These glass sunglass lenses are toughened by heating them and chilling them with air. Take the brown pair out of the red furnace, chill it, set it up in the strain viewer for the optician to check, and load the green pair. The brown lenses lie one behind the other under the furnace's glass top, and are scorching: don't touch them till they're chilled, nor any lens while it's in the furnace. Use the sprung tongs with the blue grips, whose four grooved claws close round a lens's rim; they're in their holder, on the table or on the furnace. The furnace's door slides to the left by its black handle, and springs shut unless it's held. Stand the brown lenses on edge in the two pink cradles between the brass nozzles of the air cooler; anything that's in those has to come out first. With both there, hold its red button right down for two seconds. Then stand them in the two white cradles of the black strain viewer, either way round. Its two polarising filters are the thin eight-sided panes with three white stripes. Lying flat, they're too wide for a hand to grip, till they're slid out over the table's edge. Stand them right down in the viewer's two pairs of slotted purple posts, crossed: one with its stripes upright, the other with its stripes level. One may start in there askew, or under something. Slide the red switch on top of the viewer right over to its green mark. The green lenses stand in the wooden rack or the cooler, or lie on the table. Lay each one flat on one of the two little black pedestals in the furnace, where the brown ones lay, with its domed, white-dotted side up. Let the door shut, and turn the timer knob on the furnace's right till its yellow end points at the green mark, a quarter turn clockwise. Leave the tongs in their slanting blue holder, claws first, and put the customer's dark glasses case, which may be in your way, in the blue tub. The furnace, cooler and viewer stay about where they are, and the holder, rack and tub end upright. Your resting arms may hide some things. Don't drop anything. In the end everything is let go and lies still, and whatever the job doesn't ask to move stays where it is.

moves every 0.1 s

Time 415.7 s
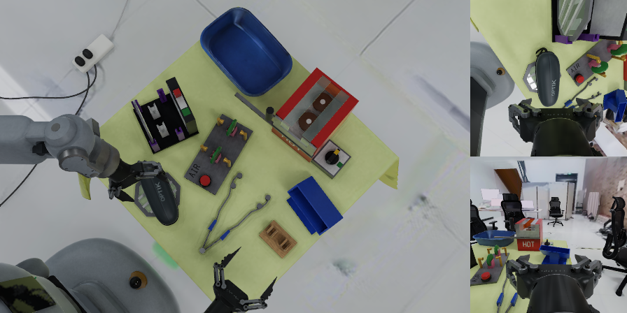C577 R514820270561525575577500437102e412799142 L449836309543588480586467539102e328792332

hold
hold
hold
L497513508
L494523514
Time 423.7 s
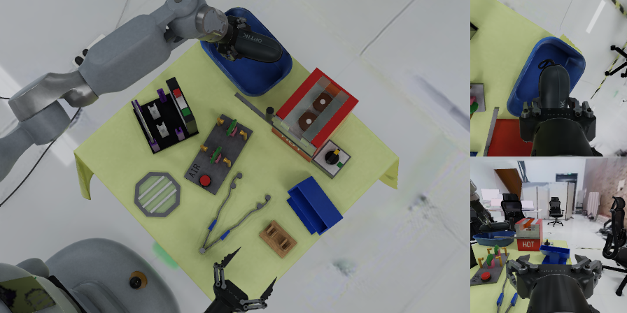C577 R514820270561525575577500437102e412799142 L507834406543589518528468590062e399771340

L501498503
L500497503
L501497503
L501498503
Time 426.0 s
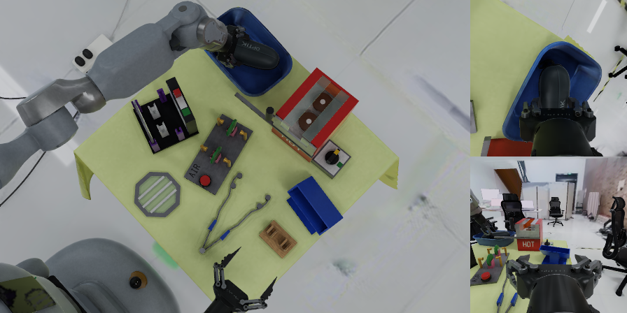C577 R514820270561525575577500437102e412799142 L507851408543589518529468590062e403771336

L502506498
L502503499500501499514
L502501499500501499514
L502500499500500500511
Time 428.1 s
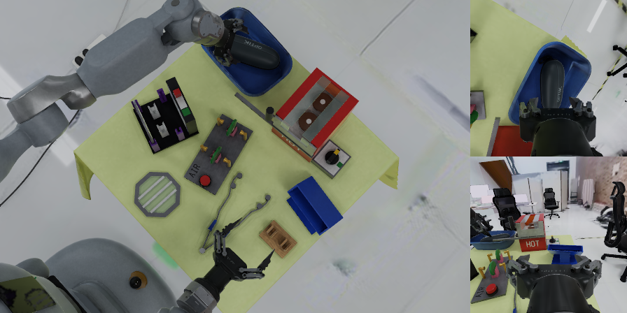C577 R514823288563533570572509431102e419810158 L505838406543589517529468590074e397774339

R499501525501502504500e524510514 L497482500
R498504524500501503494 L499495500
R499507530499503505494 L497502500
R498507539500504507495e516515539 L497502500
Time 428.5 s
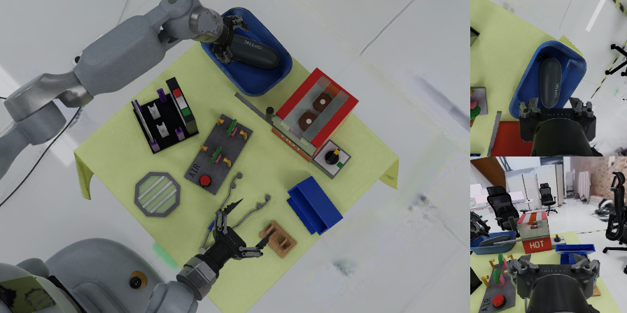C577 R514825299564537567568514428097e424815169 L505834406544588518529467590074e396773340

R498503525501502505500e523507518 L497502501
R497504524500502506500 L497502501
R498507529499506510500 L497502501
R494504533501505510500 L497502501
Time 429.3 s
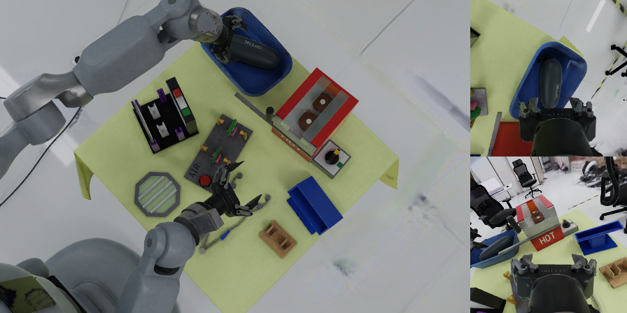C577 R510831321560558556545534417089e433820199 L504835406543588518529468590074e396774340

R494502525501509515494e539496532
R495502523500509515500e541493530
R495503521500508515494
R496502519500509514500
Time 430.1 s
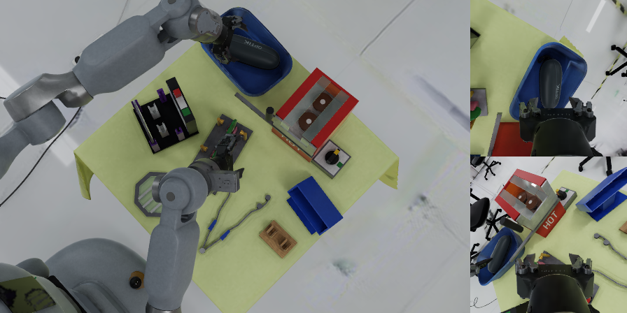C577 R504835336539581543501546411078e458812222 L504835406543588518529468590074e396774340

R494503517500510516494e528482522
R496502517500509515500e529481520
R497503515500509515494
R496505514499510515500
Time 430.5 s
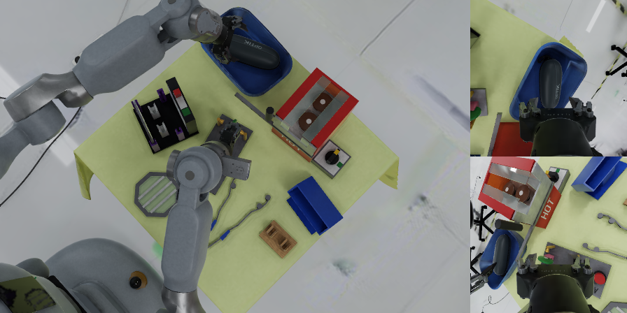C577 R500836343525589539478544413071e467805230 L504835406543588518529468590074e396774340

R495504515500509515495e529478513
R497502512499507512500e528479510
R504502507499506507500
R500502505499504504500
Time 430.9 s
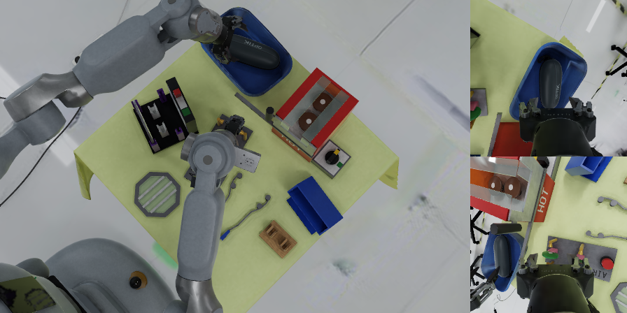C577 R499838347514592537464539416067e474799234 L504835406543588518529468590074e396774340

R497502505500503505500e513490502
R497500506500504506500e518487502
R504501504499504505500
R500502506500504506500
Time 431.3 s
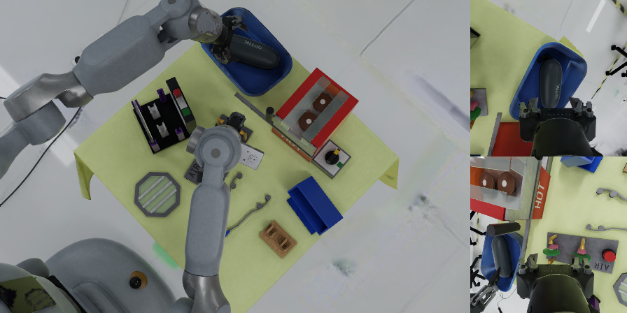C577 R497838349508593536457536417067e478795236 L504835406543588518529468590074e396774340

R497502507501504507500
R498501505500503504500e511491501
R500500502e513491499
R505499499
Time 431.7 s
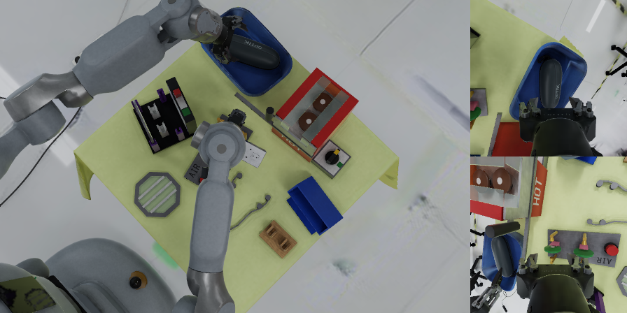C577 R496838351505593536452534419067e480793237 L504835406543588518529468590074e396774340

hold
hold
hold
R501510503
R501518505
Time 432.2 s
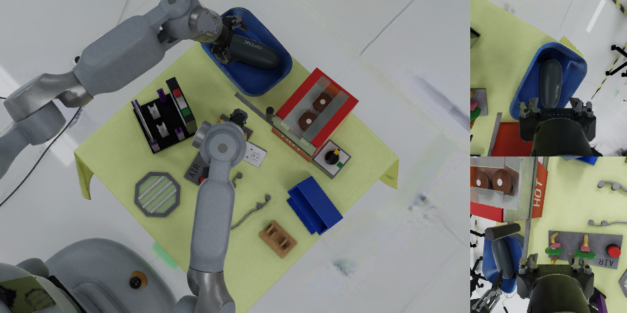C577 R498840352505593536452534419067e480793237 L504835406543588518529468590074e396774340

R498519504e507496498
R497516504e511493497
R505512502
R503511502
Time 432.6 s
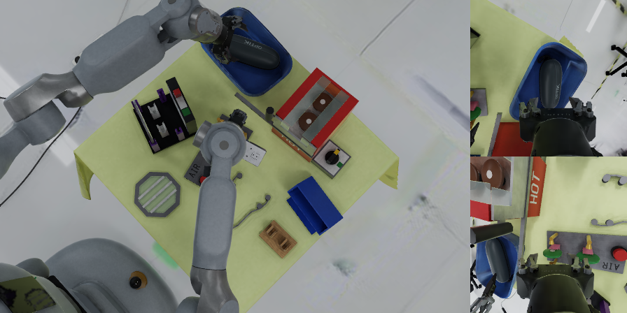C577 R497846353505593536452534419067e482791236 L504835406543588518529468590074e396774340

R500507502
R497506503e512490498
R497506503e516488498
R506507500
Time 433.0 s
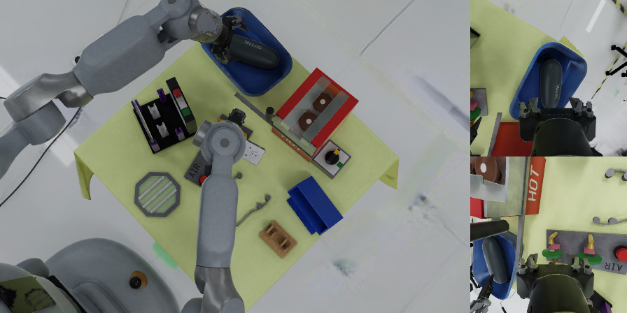C577 R497849354504593536452534419067e485789236 L504835406543588518529468590074e396774340

R504508501
R500507502
R497503502500498500472e508492500
R496501502500498500472e509492499
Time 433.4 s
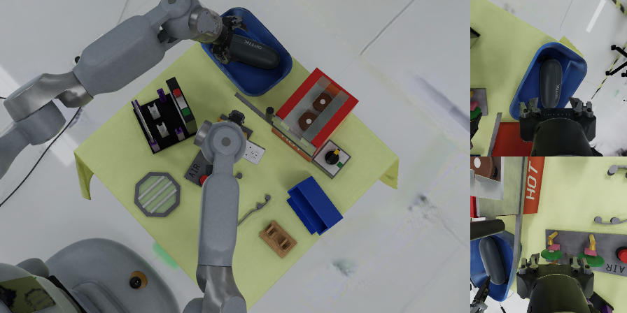C577 R496851355504593536453533418054e486787237 L504835406543588518529468590074e396774340

R504499499500500499481
R503500499500501500491
R503501499500500500491
R502501499500500499491
R502501499
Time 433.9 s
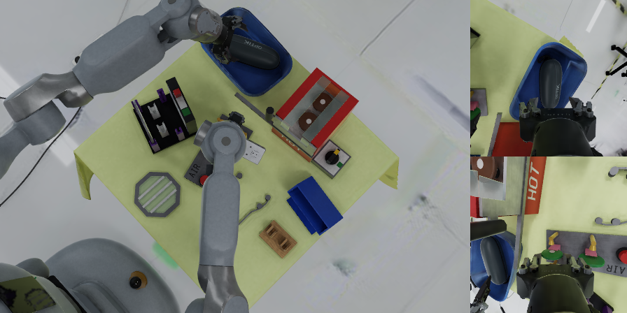C577 R496851355504593536453534418049e488786237 L504835406543588518529468590074e396774340

R503500499
R503500499
R502501499
R502501499
R503501499
R503501499
R502500499
R502487499
R503473499
R506469494502494495490
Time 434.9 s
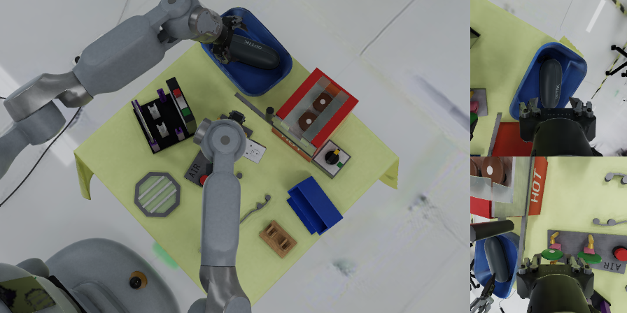C577 R497844354505593536454534418049e490784235 L504835406543588518529468590074e396774340

R506473487504488491490e527485477
R506483480503485489490e530485470
R508484479503483487490
R505485480503483488490
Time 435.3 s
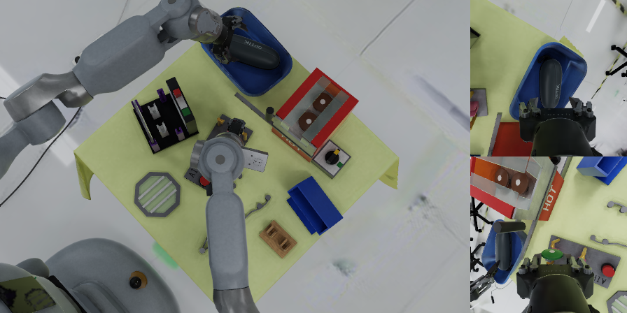C577 R500837347511590542478543413049e500780224 L504835406543588518529468590074e396774340

R504485480503483488490
R504486480503483488490
R504486480502483489490
R504488481500483489490e516483476
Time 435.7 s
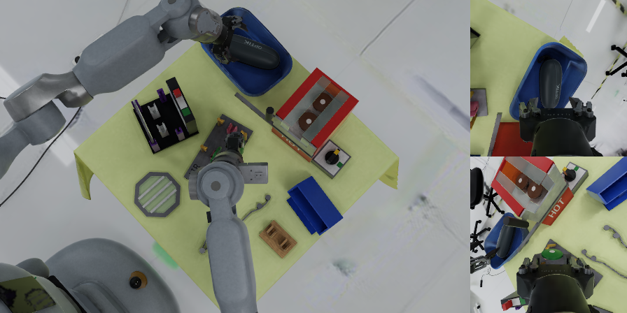C577 R502832339515587547506547412049e506777213 L504835406543588518529468590074e396774340

R505488483499483489490e515482479
R505489483498483489490
R505490483497483490490
R505492484496483490490
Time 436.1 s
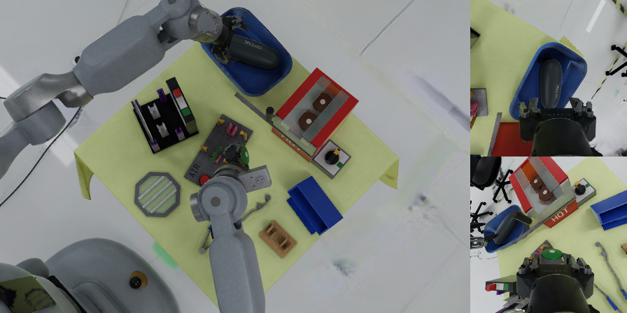C577 R504828332516586548534541415049e511770206 L504835406543588518529468590074e396774340

R506492485496483490490
R504493485495483491490
R505494486494483491490
R506494487493484490490
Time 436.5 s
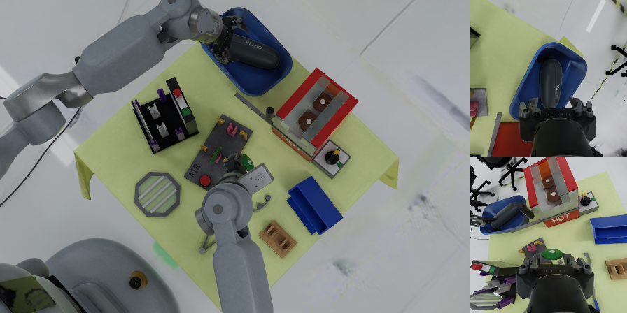C577 R506826326516588545559528424049e514764202 L504835406543588518529468590074e396774340

R506495487493484490490
R505496487492484491490
R505496487492484491490e508473502
R505496488492485491490e509469503
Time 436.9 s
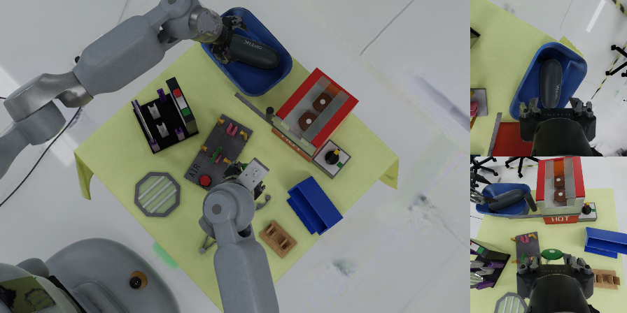C577 R508824320518591538577511438049e516756202 L504835406543588518529468590074e396774340

R507496486491484491490
R505497487491484491490
R507497487492484491490
R506498486492483492490e506420511
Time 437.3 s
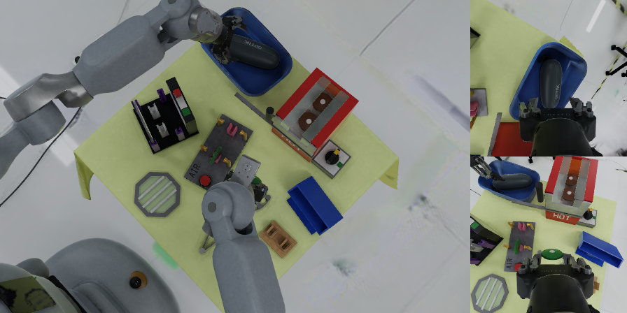C577 R509824315519593532590496457049e518740204 L504835406543588518529468590074e396774340

R513497483491484490490
R513498483491484490490
R509501483491483491490e485429522
R512501481490483492490e481436522
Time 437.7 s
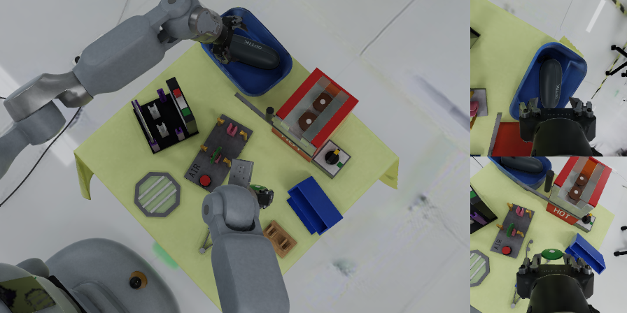C577 R512824309523594527597482481049e515711211 L504835406543588518529468590074e396774340

R513501481490483492490
R513503480491483493490
R511505479491483494490
R511508477490483495490e484474514
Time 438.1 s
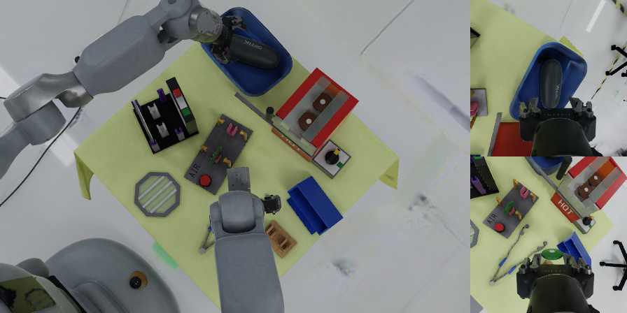C577 R517826302525595521596473509049e510697216 L504835406543588518529468590074e396774340

R512508478490483496490e485478515
R515510478490483496490
R516511478490484497490
R515514477490484499490
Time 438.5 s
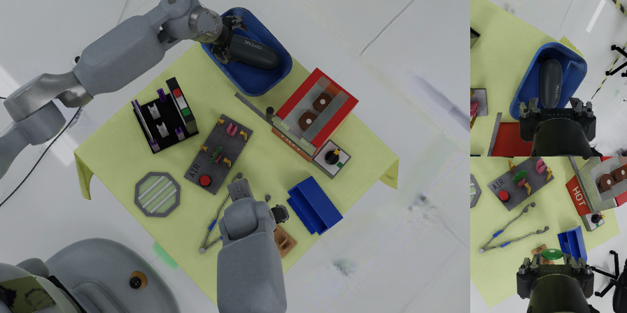C577 R522831292524596514589473537049e505692220 L504835406543588518529468590074e396774340

R516513478491483499490e484486521
R511508486495491499490e483485522
R512505486494492498490
R510508486494489499490
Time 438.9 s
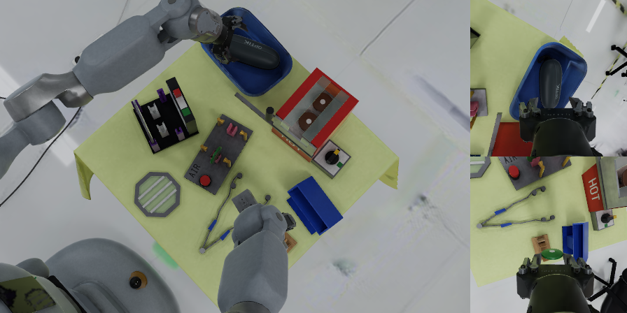C577 R526834286523597509581476553049e501688226 L504835406543588518529468590074e396774340

R510509486494490499490
R505506491496495500490
R504504494497495500490
R505505494497494500490
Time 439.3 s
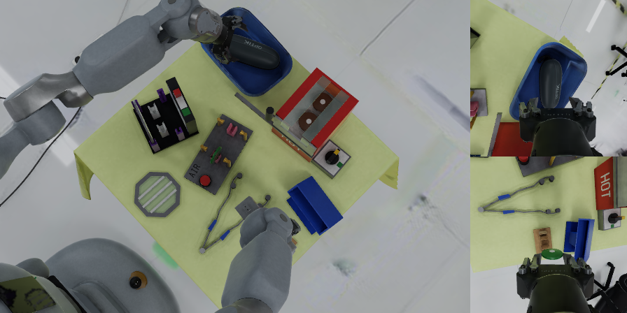C577 R529836282522597506575479562049e500688228 L504835406543588518529468590074e396774340

R504505493497495500490
R504505494497495499490
R503504494497495499490
R502504494498496500490e504504497
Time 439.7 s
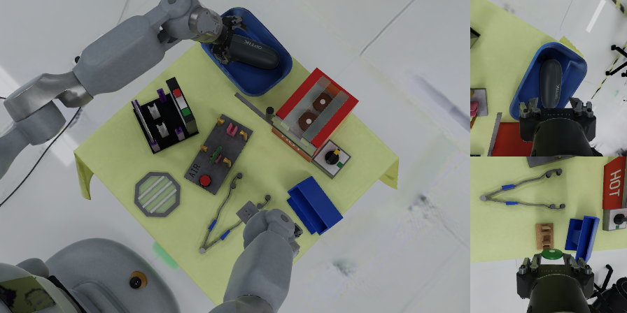C577 R530838280523597504571481568049e500689229 L504835406543588518529468590074e396774340

R503504494498496500490e506505495
R502504496498497500490
R500502499
hold
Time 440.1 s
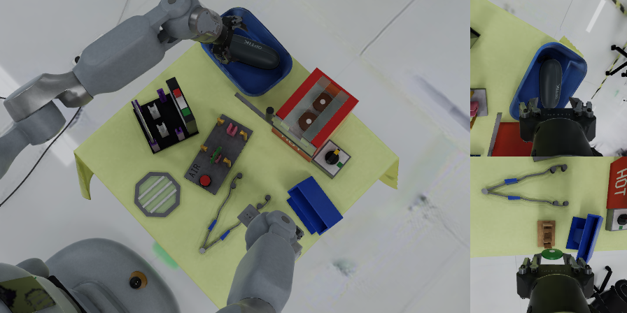C577 R531839278523597503569482571049e501690229 L504835406543588518529468590074e396774340

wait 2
R499503500
R499506500
R499508500
R500508501
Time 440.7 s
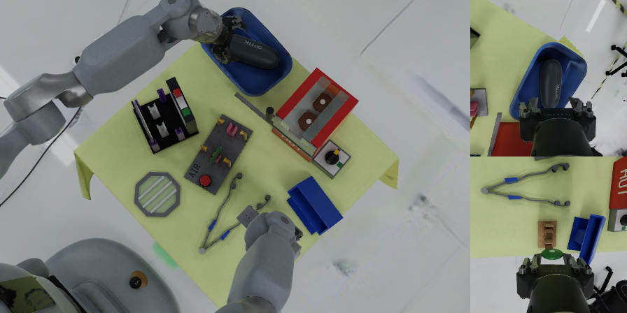C577 R531841278523597502568482571049e502692229 L504835406543588518529468590074e396774340

R500507501e506508497
R500507501e507508496
R500507499
R501507499
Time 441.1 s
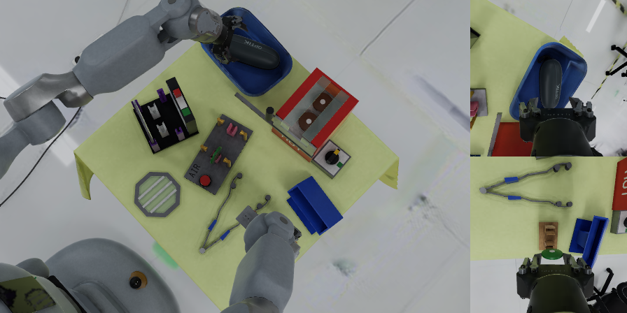C577 R530844278522597503568483571049e503694229 L504835406543588518529468590074e396774340

R502507500
R502506500
R501506500
R501507500
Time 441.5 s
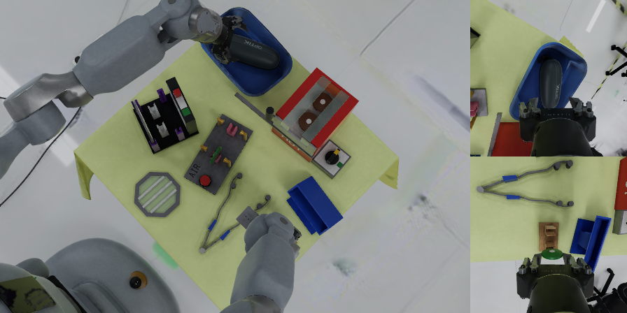C577 R531847278522597503568482571049e504696230 L504835406543588518529468590074e396774340

R501508500
R501508500
R501506500
R501503500500500500514
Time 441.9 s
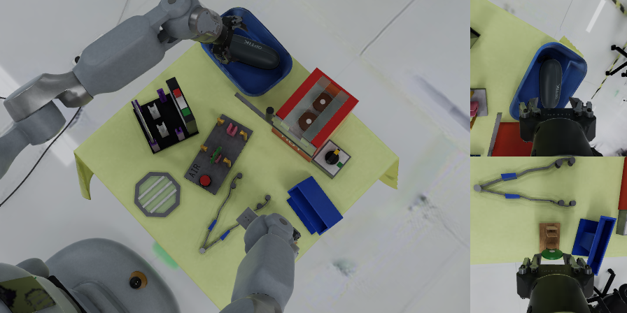C577 R531849278522597503568483571050e505698230 L504835406543588518529468590074e396774340

R501501500500500500506
hold
hold
hold
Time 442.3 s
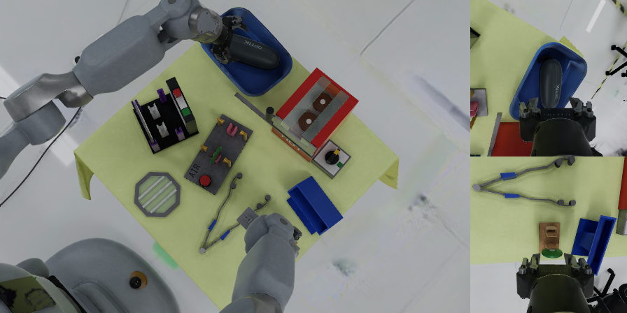C577 R531850278522597503568482571055e505698230 L504835406543588518529468590074e396774340

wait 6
R497486500
R494472500
R488476513502499503500
R481488524503497507500
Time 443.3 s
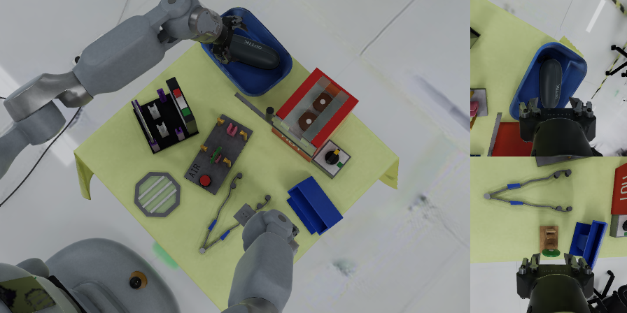C577 R527842281518598504568484572055e503694228 L504835406543588518529468590074e396774340

R480494527504496508500
R483496529504496508500e507509496
R481498530504496509500e509515496
R480499532504496509500
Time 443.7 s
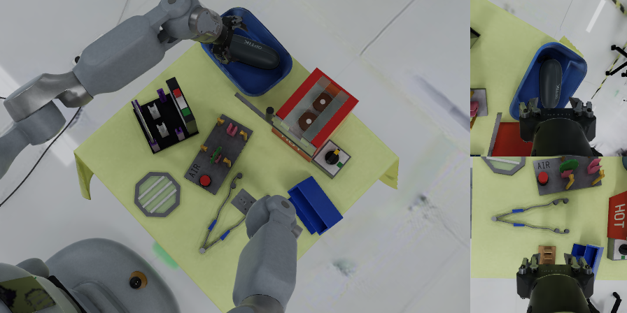C577 R518841292505599510565489575055e505697228 L504835406543588518529468590074e396774340

R489499520503498505500
R489499521503497505504e506512500
R482500526503496508500e507517500
R479499532504496509500
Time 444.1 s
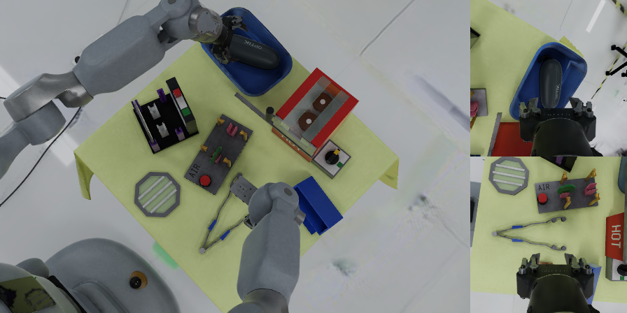C577 R512841302495599514562492578058e507702229 L504835406543588518529468590074e396774340

R489499520503498505500
R488499520503498505500
R482499526503496508500
R478499533504495509500e505525507
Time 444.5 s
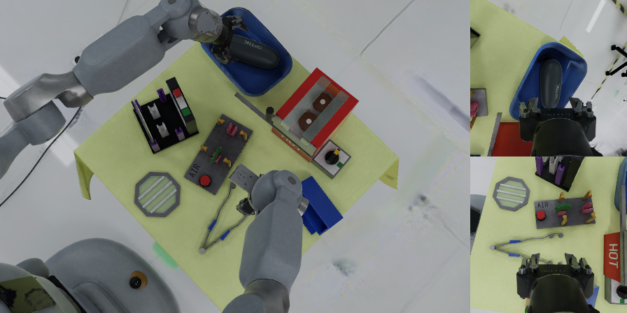C577 R505840311484597517559495581058e508707231 L504835406543588518529468590074e396774340

R488500521503498505500e506520500
R488500520503499506500
R484499525503497508500
R481499531504496508500
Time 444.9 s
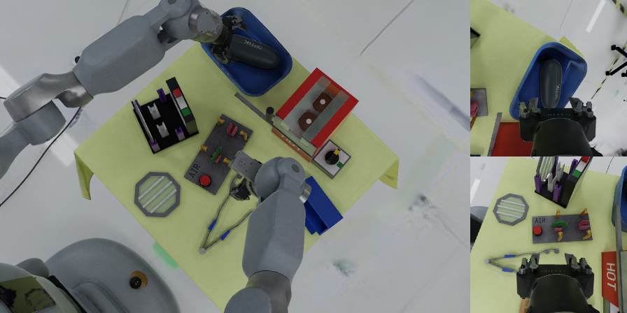C577 R499840320473594521556497583058e509715234 L504835406543588518529468590074e396774340

R487500521502497505500e501520506
R490499516502498504505e502520503
R490499517502499505505
R492499515502499505500
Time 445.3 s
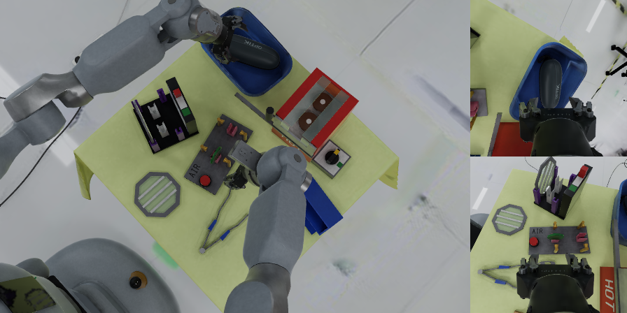C577 R495840327466591522553499585062e509721236 L504835406543588518529468590074e396774340

R492499514502499504500
R493500511501499502500
R493500509501498502500e500513502
R493499508501498502500e502514500
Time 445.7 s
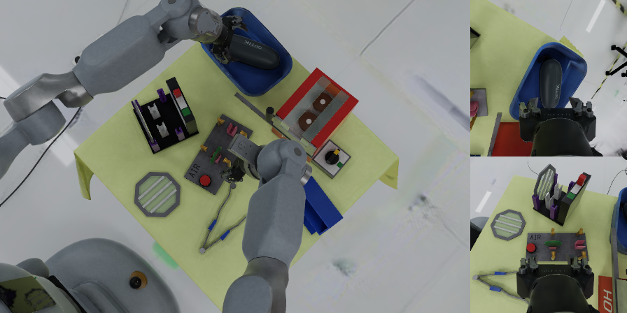C577 R492839331462590523551499586063e508725238 L504835406543588518529468590074e396774340

R495500508501500503500
R496500507
R495500507501499502500
R495499505
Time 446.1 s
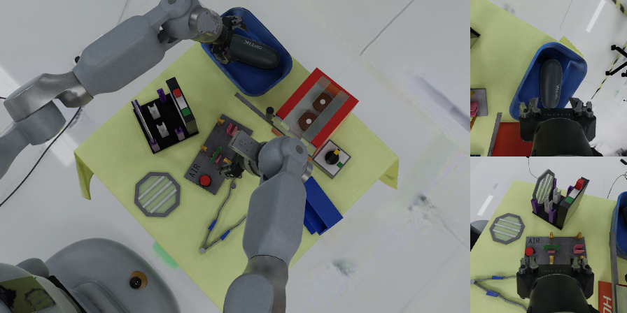C577 R491839333460588523550500586063e508728239 L504835406543588518529468590074e396774340

R498500502
R498499501
R498499501
R498499501
R498499501
R498499501
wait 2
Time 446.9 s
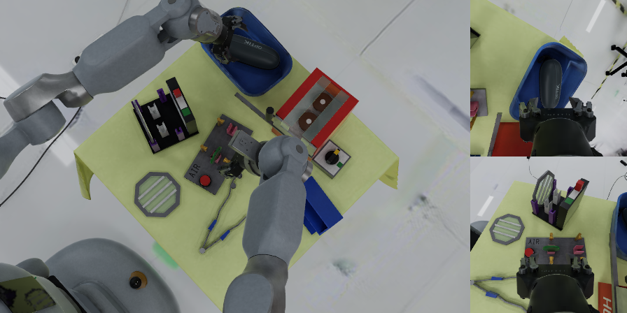C577 R490839333459588524550500587063e508729239 L504835406543588518529468590074e396774340

hold
hold
R495509503
R490515505
R490516504
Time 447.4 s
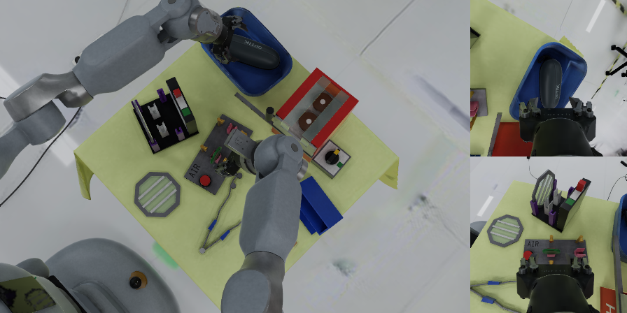C577 R487842335459588524550500587063e507731241 L504835406543588518529468590074e396774340

R494514503
R497512503e501515499
R497511501e501516497
R497507501
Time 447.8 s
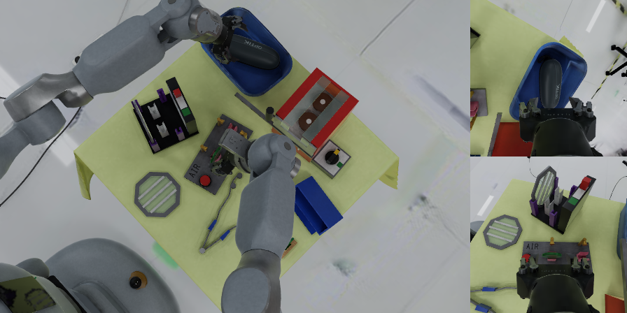C577 R485846336459588524549500587063e506735242 L504835406543588518529468590074e396774340

R501507500
R501507500
R498508501
R498508501
